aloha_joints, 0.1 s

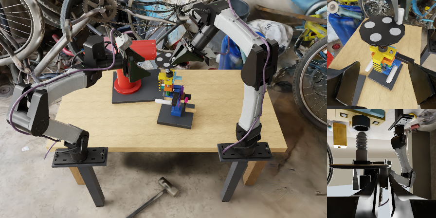R joints 30 99 108 -90 -37 107, 228 -51 753, -19 59 -78, -96 -28 3, 14. L joints -29 62 41 15 47 4, 235 64 729, 25 -96 -7, -97 -25 0, 86. Camera -578 26 1402, 66 -3 -75, -4 -100 0
[-0.500, 1.078, 0.715, 0.259, 0.814, 0.072, 0.99, 0.518, 1.735, 1.884, -1.563, -0.649, 1.871, 0.16]

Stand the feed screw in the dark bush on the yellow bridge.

[-0.500, 1.078, 0.715, 0.259, 0.814, 0.072, 1.00, 0.500, 1.711, 1.853, -1.548, -0.650, 1.850, 0.00]
